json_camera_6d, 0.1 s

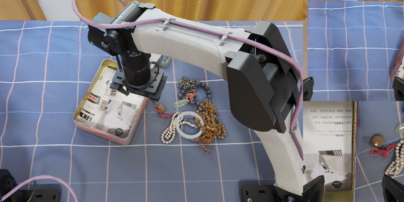R -26 -15 720, 5 48 87, 94 27 -20, 67. L -363 -134 530, -1 -3 100, 100 -1 1, 90. Camera 718, 0 -45 -89
{"right": {"position": [-0.026, -0.015, 0.720], "rotation": [0.333, -0.832, 0.444, 0.942, 0.269, -0.201], "gripper": 0.067}, "left": {"position": [-0.363, -0.134, 0.530], "rotation": [-0.010, -0.999, -0.031, 1.000, -0.010, 0.007], "gripper": 0.090}}

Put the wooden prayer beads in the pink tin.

{"right": {"position": [0.012, -0.023, 0.714], "rotation": [0.290, -0.853, 0.434, 0.957, 0.260, -0.129], "gripper": 0.068}, "left": {"position": [-0.363, -0.134, 0.530], "rotation": [-0.010, -0.999, -0.031, 1.000, -0.011, 0.007], "gripper": 0.090}}
